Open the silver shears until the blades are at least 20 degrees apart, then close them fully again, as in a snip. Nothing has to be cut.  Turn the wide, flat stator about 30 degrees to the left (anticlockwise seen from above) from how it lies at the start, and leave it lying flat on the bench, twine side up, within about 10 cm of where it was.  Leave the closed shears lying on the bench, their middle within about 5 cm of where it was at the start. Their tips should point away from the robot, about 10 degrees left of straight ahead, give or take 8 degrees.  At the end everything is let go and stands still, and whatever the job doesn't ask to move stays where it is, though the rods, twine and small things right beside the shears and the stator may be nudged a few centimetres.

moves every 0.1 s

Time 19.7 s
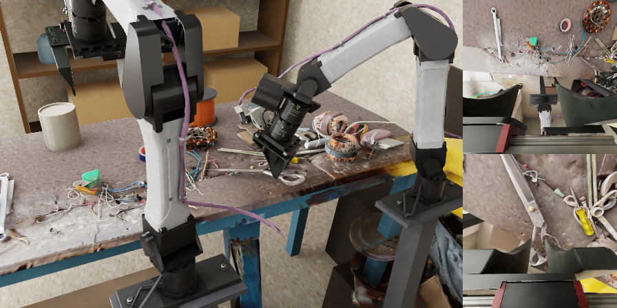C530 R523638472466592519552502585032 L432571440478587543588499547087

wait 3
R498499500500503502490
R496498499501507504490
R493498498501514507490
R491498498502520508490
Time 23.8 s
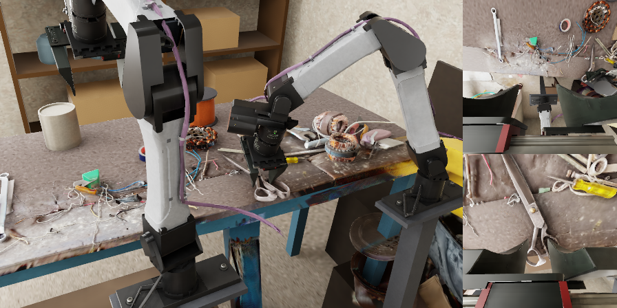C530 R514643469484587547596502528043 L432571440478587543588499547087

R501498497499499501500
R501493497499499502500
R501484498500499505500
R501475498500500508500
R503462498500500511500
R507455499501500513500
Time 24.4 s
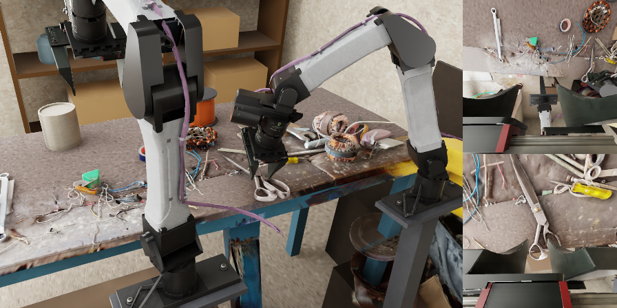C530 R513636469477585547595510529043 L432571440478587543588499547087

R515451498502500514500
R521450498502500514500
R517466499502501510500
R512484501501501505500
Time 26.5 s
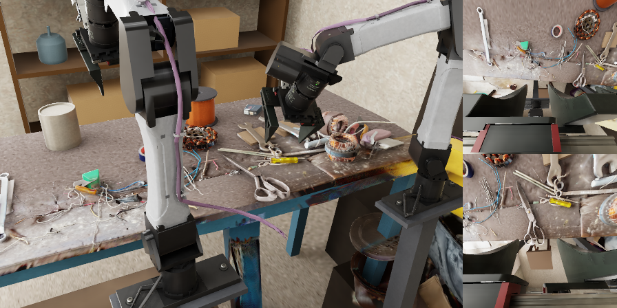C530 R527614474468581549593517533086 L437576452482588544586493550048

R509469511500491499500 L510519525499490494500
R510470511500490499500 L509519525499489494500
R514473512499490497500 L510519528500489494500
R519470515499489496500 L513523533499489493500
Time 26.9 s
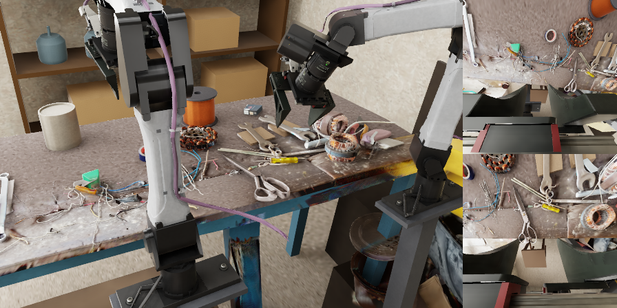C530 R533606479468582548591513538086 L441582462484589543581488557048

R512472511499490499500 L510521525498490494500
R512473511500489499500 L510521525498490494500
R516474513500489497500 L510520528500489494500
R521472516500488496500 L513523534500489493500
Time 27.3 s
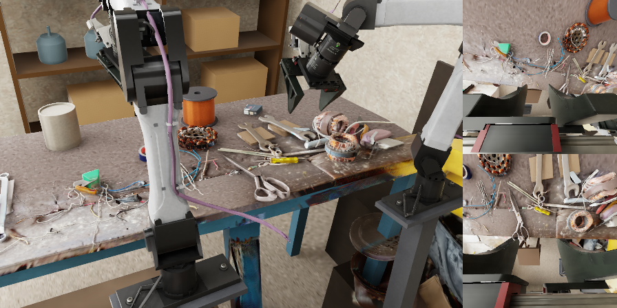C530 R541599485469582547590509543086 L444588472487590541576483563048

R513475512500489499500 L510519526499490495500
R514476512500488499500 L510519527499490495500
R518477513499488497500 L510517531501490495500
R522475517499488497500 L512518537502489494500
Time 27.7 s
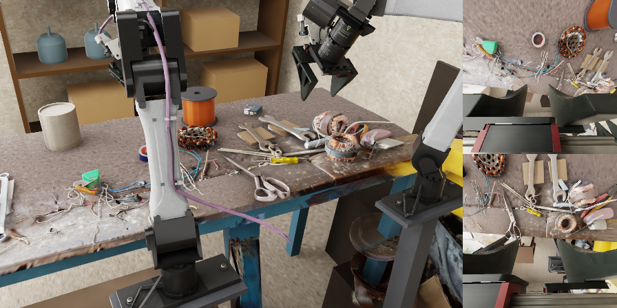C530 R549593491470583546587505548086 L448596480490592538569479569048

R514477512500488499500 L509514529502491495500
R514478512500487499500 L510514529502491495500
R518479513500487498500 L511514532502490495500
R522477517500487498500 L514518537502490494500
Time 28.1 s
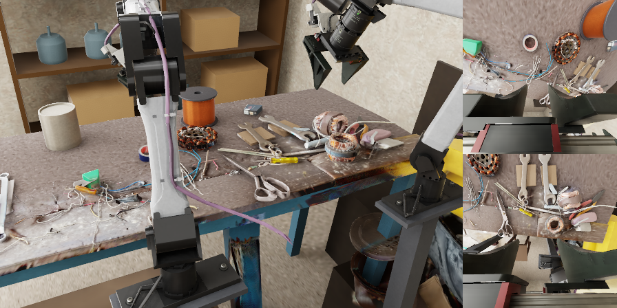C530 R557587497470584545585502553086 L452602490492593537562476574048

R514479512500487499500 L511516529501492495500
R510481509500487500500 L510517529502491494500
R509484508500488500500 L511517532503491494500
R511485510500489500500 L514521536503490493500
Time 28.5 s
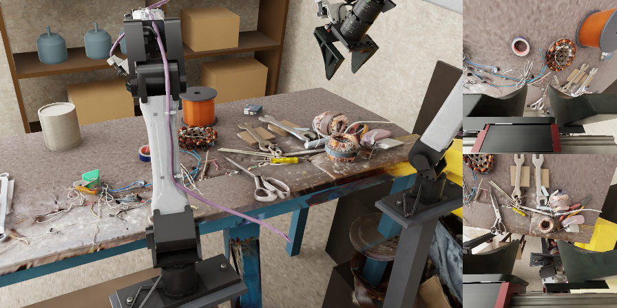C530 R563583502471585544582498558086 L454610499493593537554472579048

R506487507500490501500 L513518528501492494500
R500490503499491501500 L513519527501492493500
R495492499499492502500 L513519530502492493500
R494494499499494502500 L513522531503492493500
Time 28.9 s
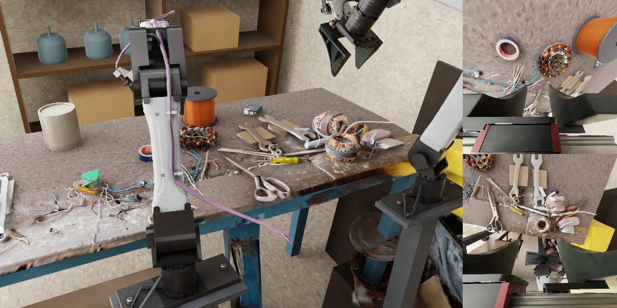C530 R566582504470585543579497561086 L457617507496593537547469583048

R493495499498495502500 L513522526502493493500
R494495499498496503500 L511518521501493494500
R494495499498496503500 L509513518501494495500
R494497500498497502500 L508511517502495496500
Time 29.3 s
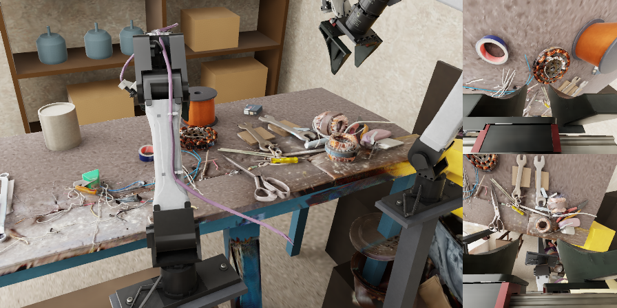C530 R565580503467584542577499563086 L460624512498593536540468586048

R495499500 L507510515502496496500
R497501500 L507508512502497496500
L506507511502497497500
L506507510501498497500
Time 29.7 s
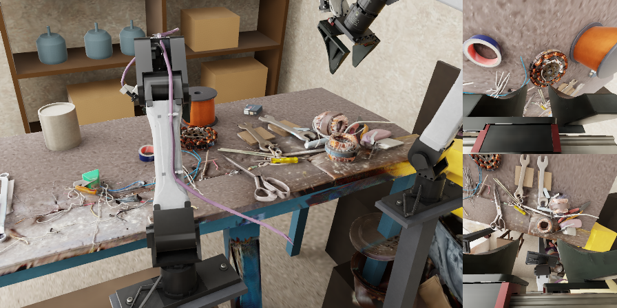C530 R564580503466585540576500565086 L461627515499593537536465587048

L506509509500498497500
L506510509500498497500
L506507508
L505502508
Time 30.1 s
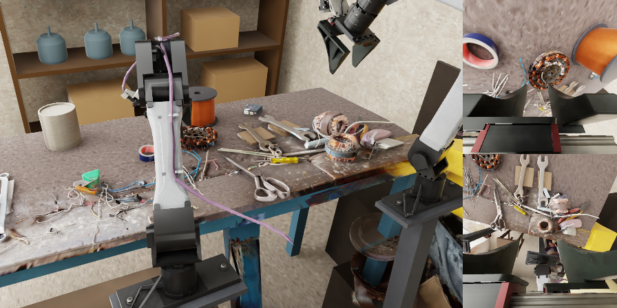C530 R564580503466585540576500565086 L461630516500593536534466588048

L505500507
L504500507
L504500506
L504500506
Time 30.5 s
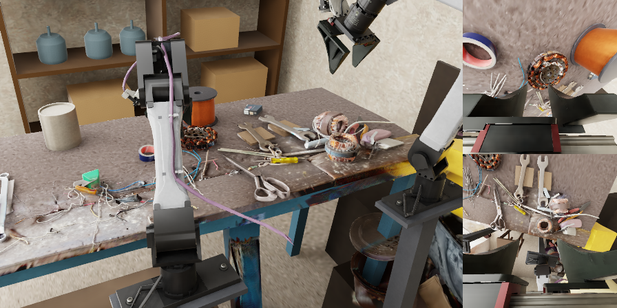C530 R564580503466585540576500565086 L462630517500593537533465588048

L503500504
L502501503
hold
hold
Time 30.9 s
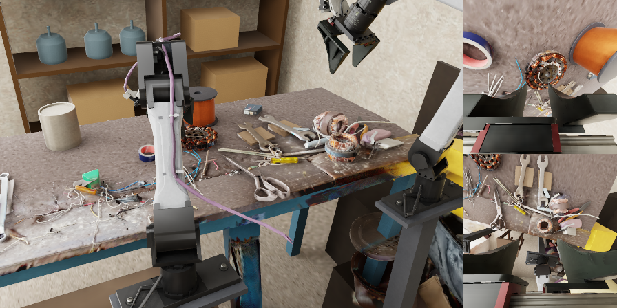C530 R564580503466585540576500565086 L462630517501593537533465587048

hold
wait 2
L502506499499500500500
L503512498497500500500
L503517497496500500500
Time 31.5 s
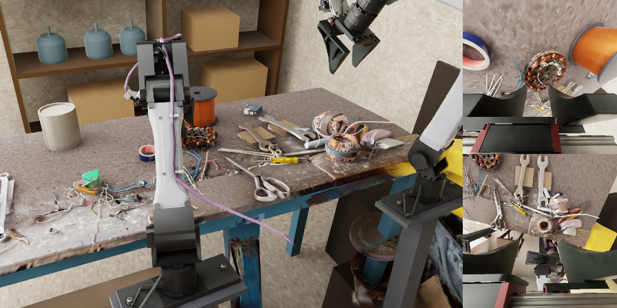C530 R564580503466585540576500565086 L463631518501593537533465587048

L502519496495500500500
L500514496496500500500
L500511496497500500500
L499509496
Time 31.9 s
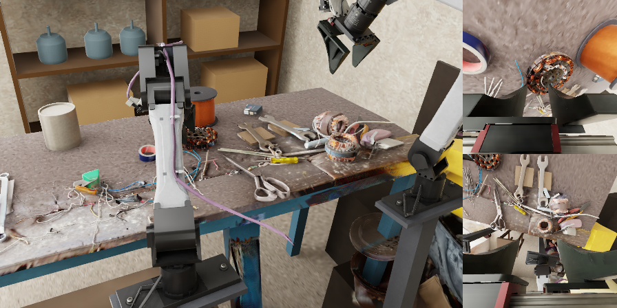C530 R564580503466585540576500565086 L464635518502594534533467588048

L499510496497500500500
L499511495496500500500
L500513494496500500500
L500514494496500500500
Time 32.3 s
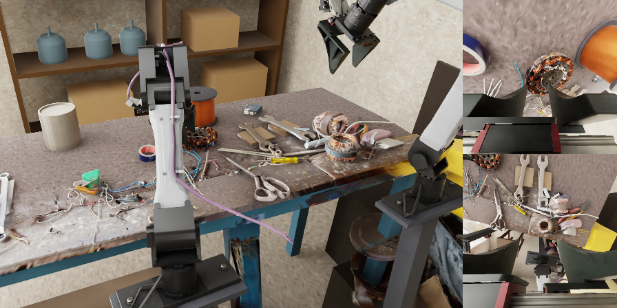C530 R564580503466585540576500565086 L464636518502594534533467588048

L500514493496500500500
L500514493496500500500
L500514493495500500500
L500514493496500500500
L500514494496500500500
L500514493496500500500
L500513494496500500500
L500513494496500500500
L500513494496500500500
L500513494496500500500
L500513494496500500500
L500513494496500500500
L500513494496500500500
L500513494496500500500
L500513494496500500500
L500505494498500500505
L499498495499500500505
L499498494
L499497493
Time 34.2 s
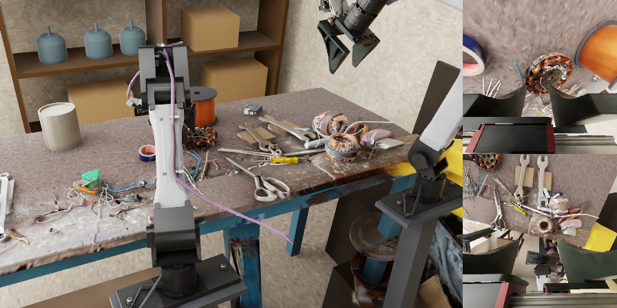C530 R564580503466585540576500565086 L464636518502594535533467588052

L499499493
L499502493
L499505493
L499507492497500500500
L499509492496500500500
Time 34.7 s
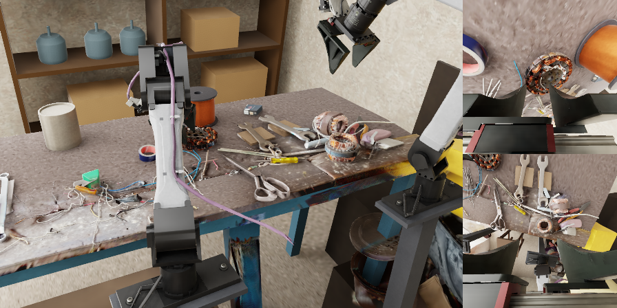C530 R564580503466585540576500565086 L464636518502594535533466588052

L499512492495500500500
L499514492495500500500
L499514492495500500500
L499514492495500500500
L499514492495500500500
L499514492495500500500
L499514492495500500500
L499514492495500500500
L499514492495500500500
L499514492495500500500
L499514492495500500500
L499514492495500500500
L499514492495500500500
L499514492495500500500
L499514492495500500500
L499500493498500501500
L498486494501500501500
L498487494
L498488494
L498487495
L498487495
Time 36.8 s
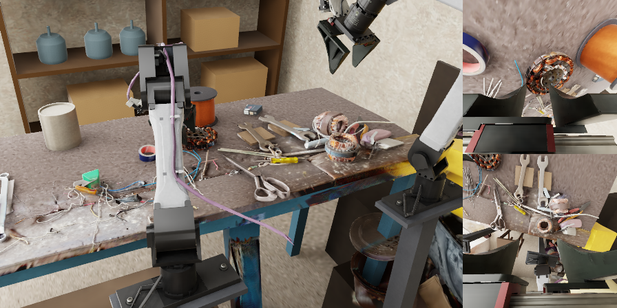C530 R564580503466585540576500565086 L464636518502594535533467588052

L498487496
L498487496
L498483499503500501500
L497481502504500501500
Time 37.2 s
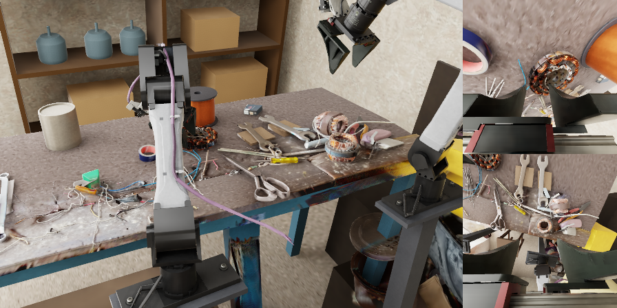C530 R564580503466585540576500565086 L464637516502595533533468589052

L497481502504500501500
L498484503503500501500
L499491502
L499496503
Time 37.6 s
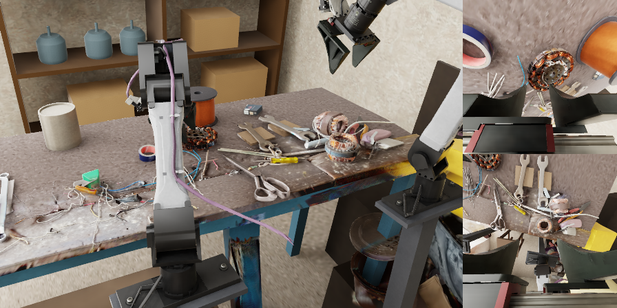C530 R564580503466585540576500565086 L464633516502594534533467588052

L499497504
L499497503
L499499502
hold
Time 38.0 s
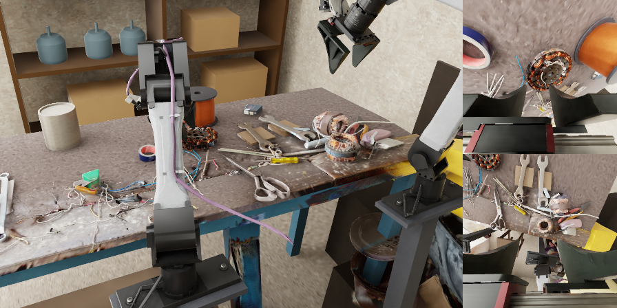C530 R564580503466585540576500565086 L464633516502594535534466588052

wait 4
L500507500
L500511499498500500500
L500514498
L500517497496500500500
L500520497496500499500
L500523497495500499500
L501524496495500499500
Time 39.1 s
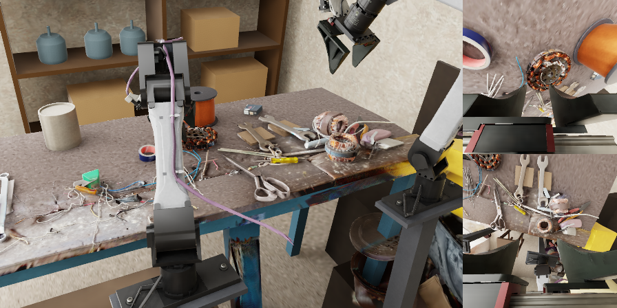C530 R564580503466585540576500565086 L464633517501593536534466588052

L502526497494500499500
L501527496494500499500
L501526496494500499500
L501523496495500499500
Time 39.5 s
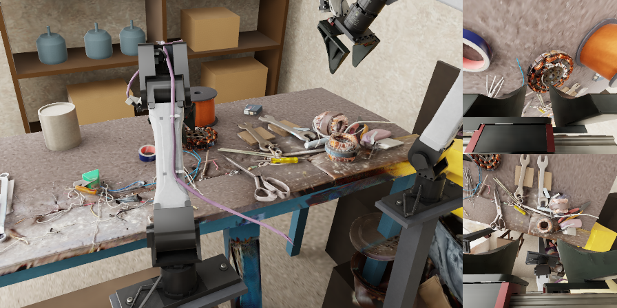C530 R564580503466585540576500565086 L464634517501594534534467588052

L501521496495500499500
L501521496495500499500
L501521496496500499500
L501520497496500499500
L501518496496500499500
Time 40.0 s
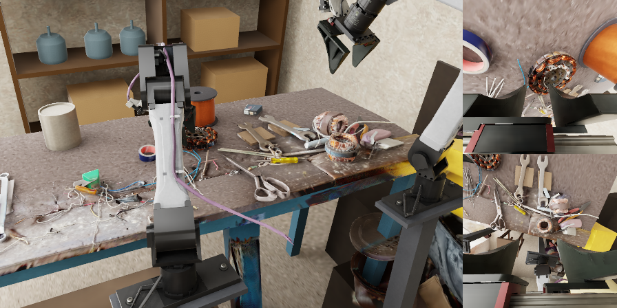C530 R564580503466585540576500565086 L464637516502595532533469589052

L501513497
L500507498
L501502499
L501502499
L501502499
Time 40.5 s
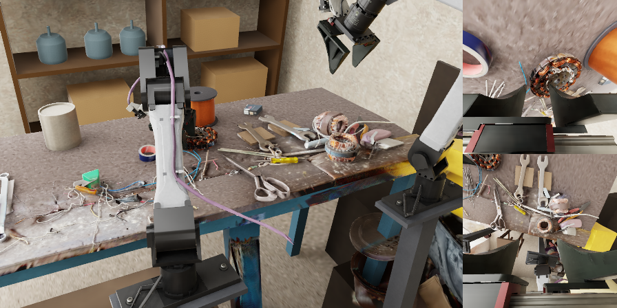C530 R564580503466585540576500565086 L464639516502595531533470590052

hold
hold
hold
hold
L500499500500500500460
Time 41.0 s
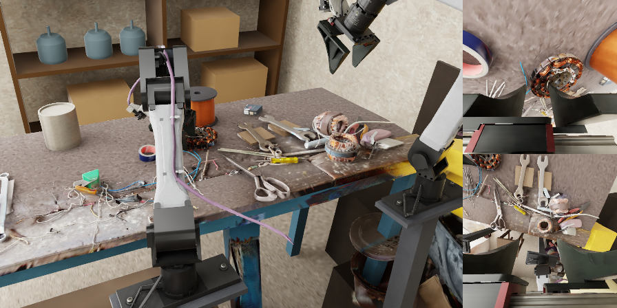C530 R564580503466585540576500565086 L464640516502595531533470589045

L500499500500500500460
L500500499499500501464
L499501499499499501469
L498501499499499501469
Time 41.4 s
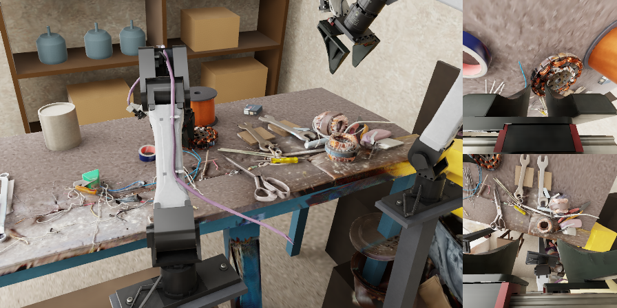C530 R564580503466585540576500565086 L464639516503595531533470589032

L498501499499499501469
L500500499500497501490
L502499499500495501490
L505499498499491501490
L507499497499488501490
L510499497499485501490
L513499496500483500490
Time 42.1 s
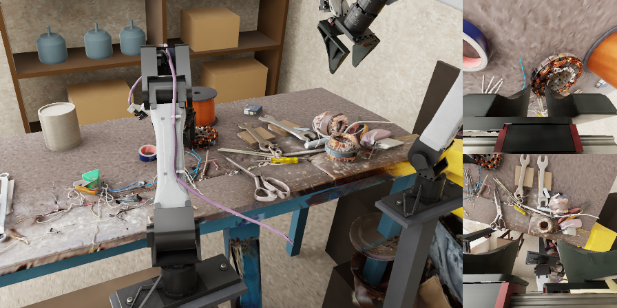C530 R564580503466585540576500565086 L465639516498595531525471592032

L516499496500481499490
L518499496500481499490
L520499497500481498490
L521500497500482498490
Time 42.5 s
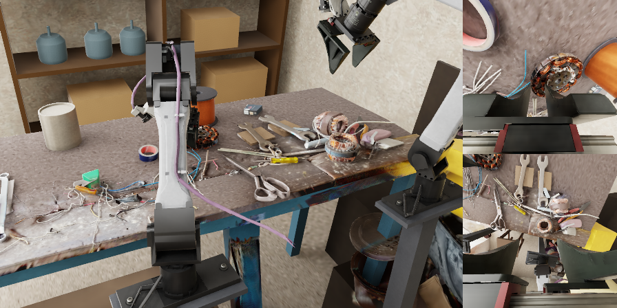C530 R564580503466585540576500565086 L467639515490595530509471595032

L518500498500486497490
L518499498500488497490
L519500498500489497490
L521500498500488496490
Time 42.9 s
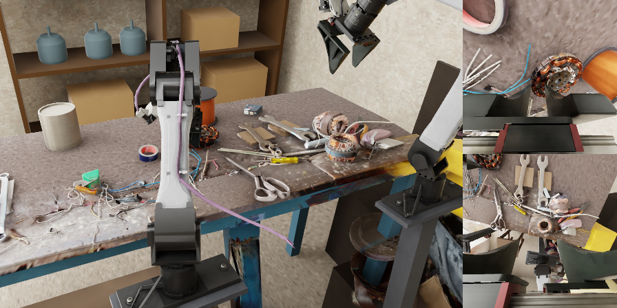C530 R564580503466585540576500565086 L469639515485595529497471596032

L522500497500488496490
L523500497500488496490
L521500497500491496490
L519499498500495496490
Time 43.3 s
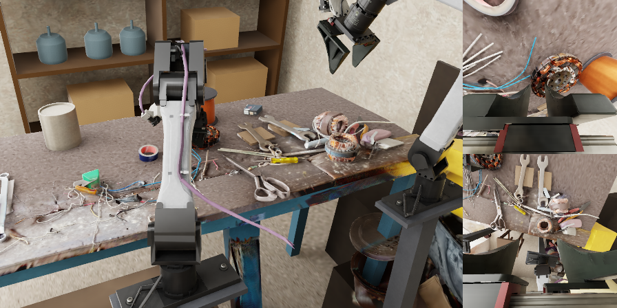C530 R564580503466585540576500565086 L471639516481594527487470594032

L516499498500498496490
L515499498500499496490
L515499498500500496490
L516499498500500495490
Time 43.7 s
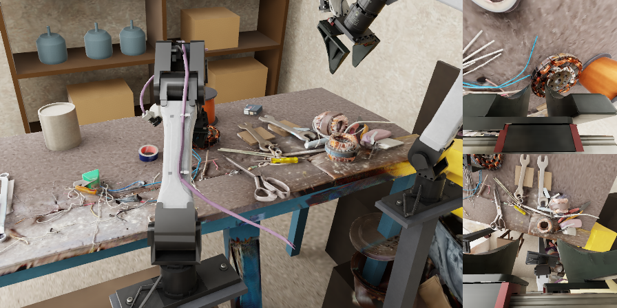C530 R564580503466585540576500565086 L471639516481594527485470594032

L515499498500501495490
L516499498500501496490
L514499498500501496490
L513499498500501496490
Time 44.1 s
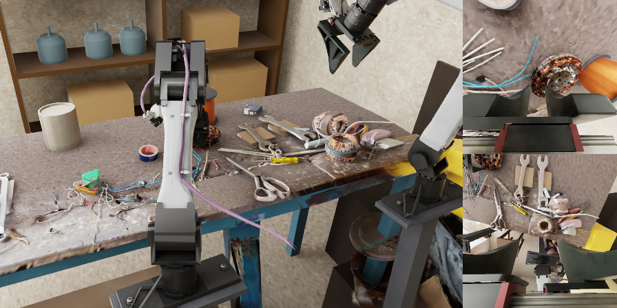C530 R564580503466585540576500565086 L472639516481594527483470594032

L513499498500502496490
L513499497500502496490
L512499497499503496490
L511500497499503497490
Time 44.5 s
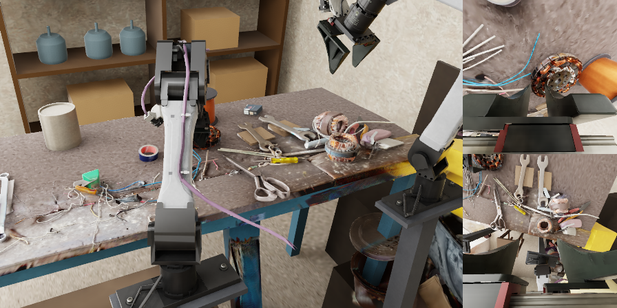C530 R564580503466585540576500565086 L472639515481594527482470594032

L510499499500503497490
L509499499500503497490
L508499499500503497490
L506499499500503499490
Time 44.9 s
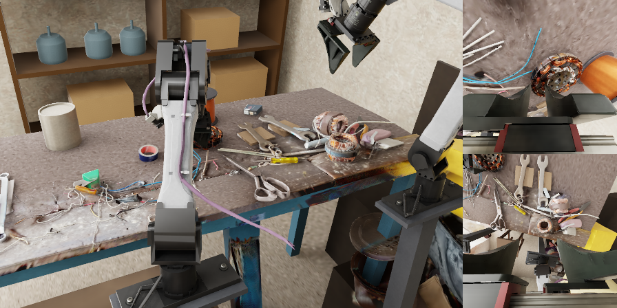C530 R564580503466585540576500565086 L474639515483595527482470594032

L503499499
hold
hold
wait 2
L499500500500501501514
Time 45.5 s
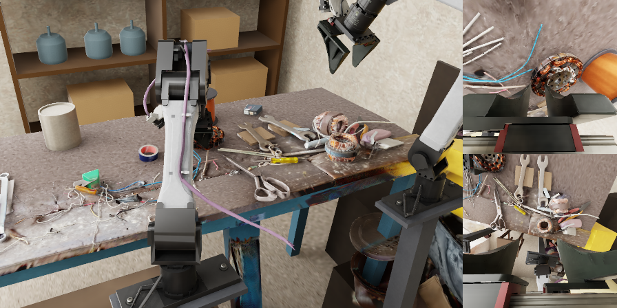C530 R564580503466585540576500565086 L475639515484595527483471594032

L499499500500501501512
L499500500500501501511
L494498503
L492498503501497501500
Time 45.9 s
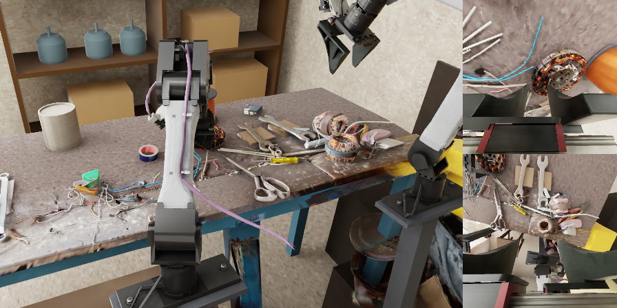C530 R564580503466585540576500565086 L477640514486595527486471595044

L492498502501497501500
L493493503502497501500
L493488504503497501500
L493478505505497501500
L493468507508497501500
L493450509512497501500
L492434509515497501500
L485424500512499502540
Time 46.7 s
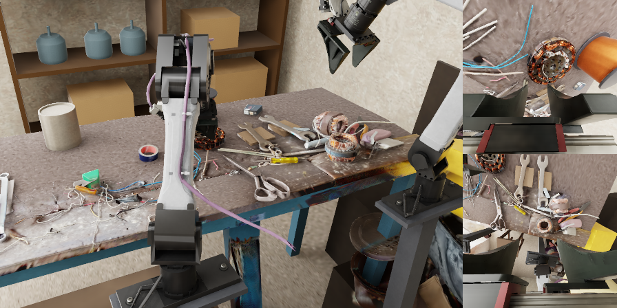C530 R564580503466585540576500565086 L480629514490594533487466593053

L479421492509501503540
L473423483508503503526
L468424476509504503505
L462434471508502503500
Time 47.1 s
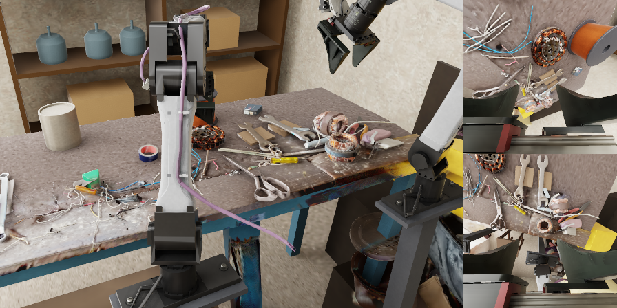C530 R564580503466585540576500565086 L479609506494593536495464593087

L461445470508502504500
L468468480505500504500
L475486490502498504500
L479496498501496504500
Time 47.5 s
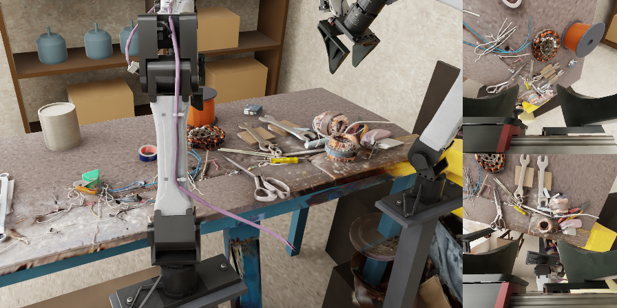C530 R564580503466585540576500565086 L475599499496591541501459591087

L479498499500494503500
L479496500501493503500
L479495501502493504500
L481495502502494504500
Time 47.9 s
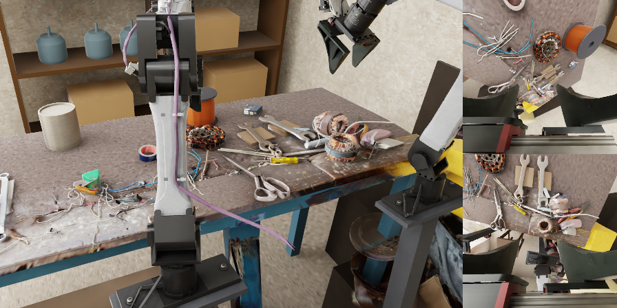C530 R564580503466585540576500565086 L473599499495592540500460592087

L486496502502495503500
L491495502502496502500
L495495501502497501500
L498495501
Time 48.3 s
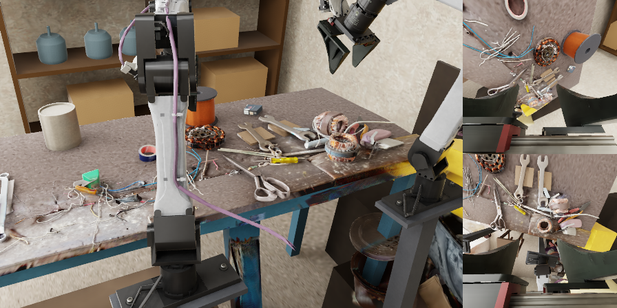C530 R564580503466585540576500565086 L470599499492591540498460592087

L499496501
hold
hold
hold
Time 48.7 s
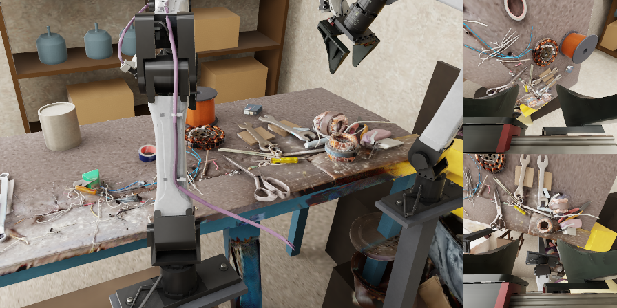C530 R564580503466585540576500565086 L470598499491591541497459591087

hold
hold
hold
hold
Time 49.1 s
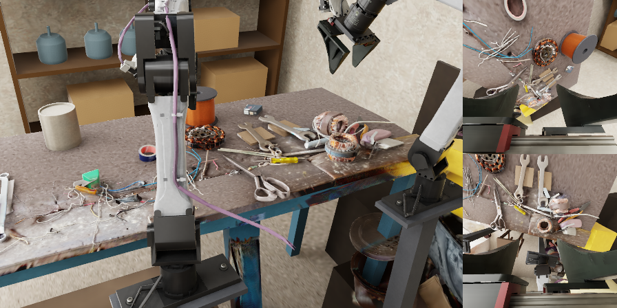C530 R564580503466585540576500565086 L470598499491591541497459591087

hold
hold
hold
hold
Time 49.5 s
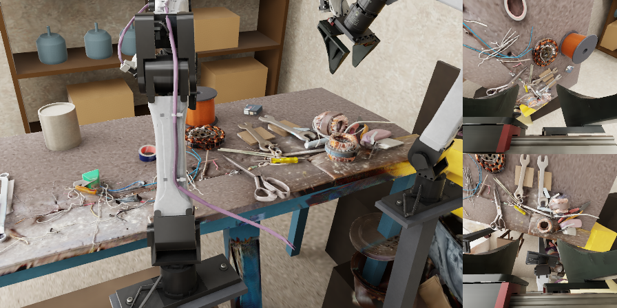C530 R564580503466585540576500565086 L470598499491591541497459591087

hold
hold
hold
hold
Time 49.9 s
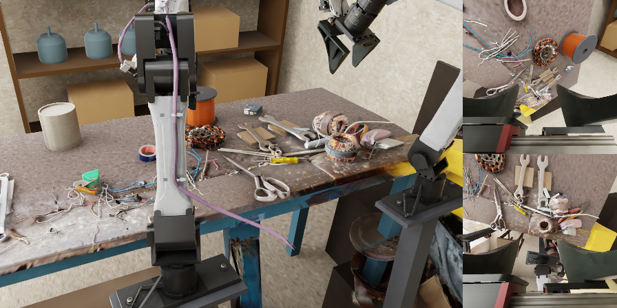C530 R564580503466585540576500565086 L470598499491591541497459591087

done
